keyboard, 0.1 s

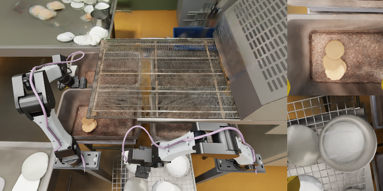R -39 914 168, -34 94 7, 11 -3 99, 87. L -409 809 568, -1 94 33, 100 1 2, 94. Camera 845, -2 85 52, 100 2 0

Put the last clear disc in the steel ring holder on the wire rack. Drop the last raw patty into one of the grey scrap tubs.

R> d1 r4 w1 z7
